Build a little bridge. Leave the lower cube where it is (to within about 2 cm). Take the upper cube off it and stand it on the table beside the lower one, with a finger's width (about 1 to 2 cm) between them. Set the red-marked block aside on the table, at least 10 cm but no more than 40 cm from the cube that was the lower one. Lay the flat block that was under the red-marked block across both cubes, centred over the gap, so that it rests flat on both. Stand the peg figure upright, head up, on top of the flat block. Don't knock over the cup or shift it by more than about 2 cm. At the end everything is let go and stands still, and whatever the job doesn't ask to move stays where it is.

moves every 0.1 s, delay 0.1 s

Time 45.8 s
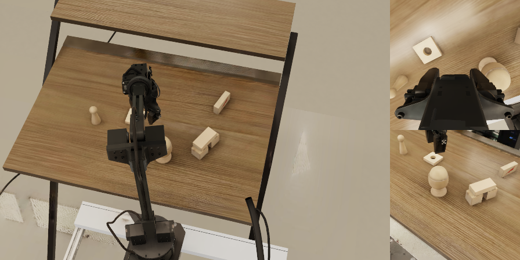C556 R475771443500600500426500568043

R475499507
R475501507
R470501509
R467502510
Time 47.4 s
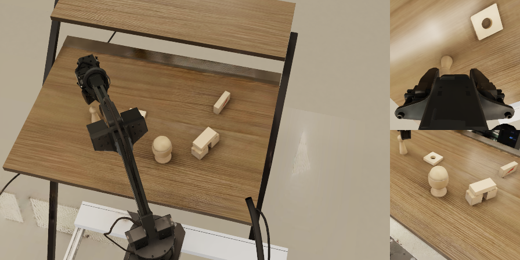C556 R448774451500600500425500566043

R497499501
hold
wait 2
R496498503
R492497504500500499500
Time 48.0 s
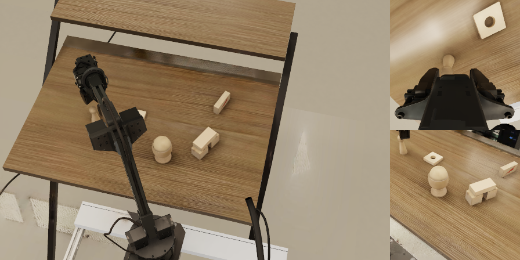C556 R447774451500600500425500567043

R492507503
R493516502
R497520501
R500518501
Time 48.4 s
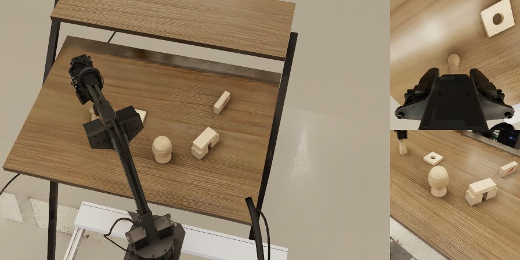C556 R444778453500600500425500566043

R501516500
R501510499
R501509499
R501508500
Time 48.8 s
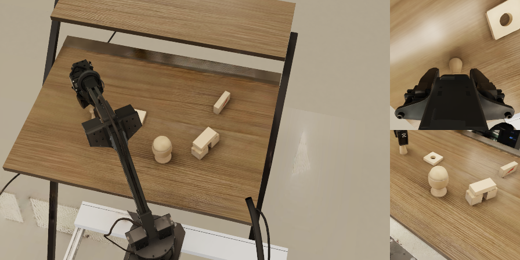C556 R444782453500600500425500566043

R501509499
R501507499500500499460
R501505499500500499460
R502500501500500499470
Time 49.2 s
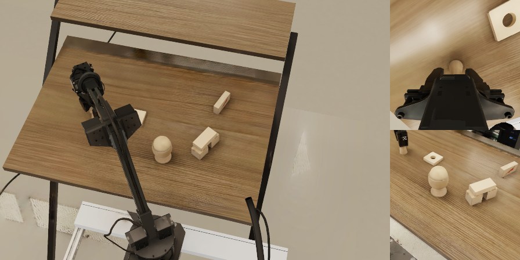C556 R444784453500600500425501567019

R503496503501501500481
R503497502501500500481
R502499502500500500481
R501499501
R501499501
hold
R502499501
hold
R502488500
R503477500
R514477497
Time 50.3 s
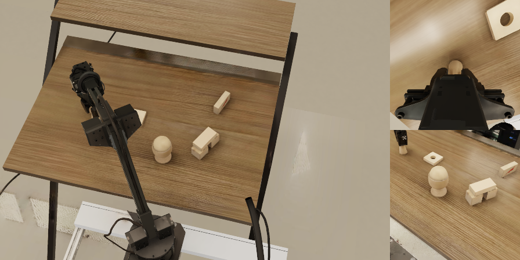C556 R444782452502600497425504567019

R525477495
R535483492
R539489490
R540491490
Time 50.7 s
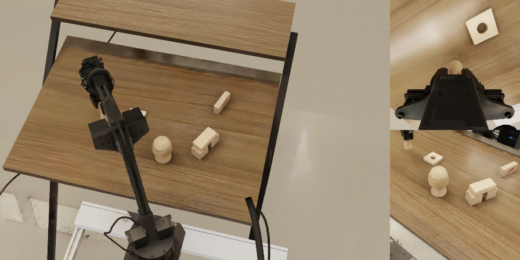C556 R455775449501600498425502566019

R525493494
R526494494
R531494491
R537493489501501501490
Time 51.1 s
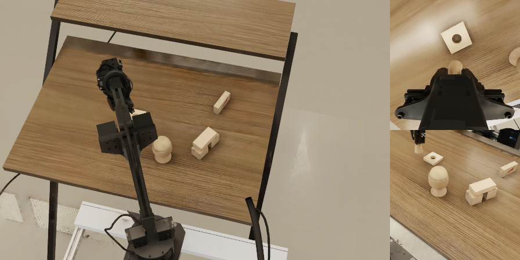C556 R465774446501600497425503566019

R526493494
R526494493
R531494491
R537493489
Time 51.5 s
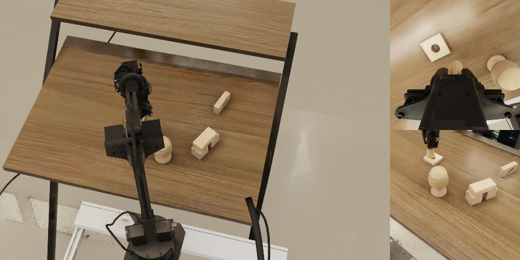C556 R476772443501600498424502565019

R526494493
R525494493
R530495490
R536493487501501501490
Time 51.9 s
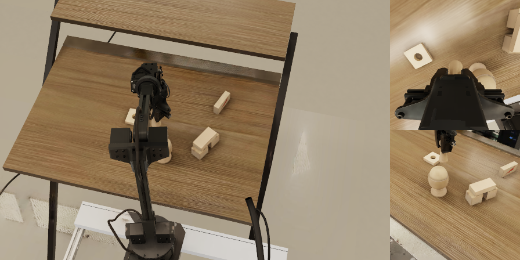C556 R487770441501600498424501565019

R526495491
R525495492
R531495490
R536494487
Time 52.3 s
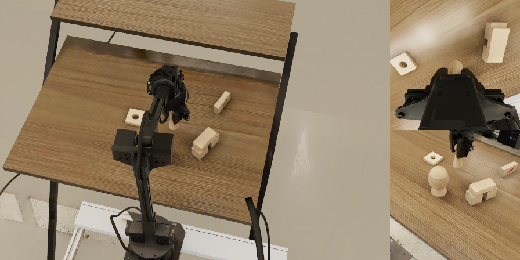C556 R499769438501600500424501565019

R525496490
R520498492
R519500492
R521501492500500501490
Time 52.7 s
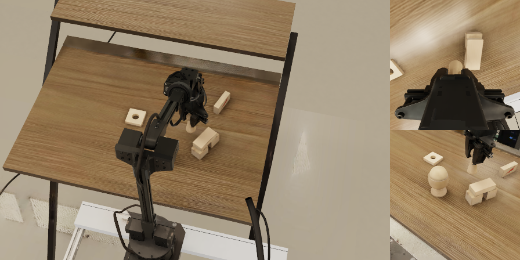C556 R508768435501600500425501566019

R518501492
R511500495
R508503496
R505507497
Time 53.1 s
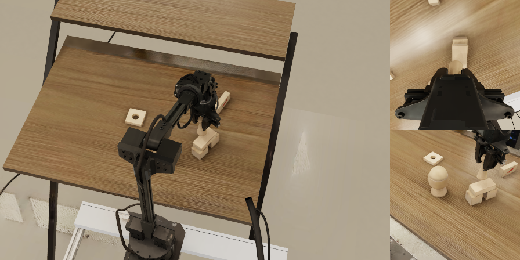C556 R513768434501600500425500566019

R505508497
R503507498
R502507498
R500509498
